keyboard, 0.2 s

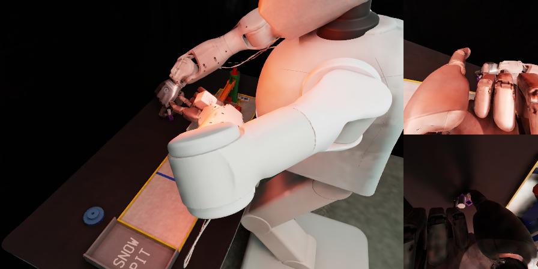R -143 753 939, -7 98 18, 94 1 35, 15, tips -49 -81 194, -47 -105 195, -28 -77 96, -8 -81 90, 9 -89 81. L -76 501 698, -84 -19 51, 46 27 85, 47, tips -57 65 197, -55 122 198, -29 79 95, -10 81 91, 9 87 82. Camera 765, 0 68 73, 100 0 0

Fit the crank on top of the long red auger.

R> d1 r29 w1 x15 L> z3
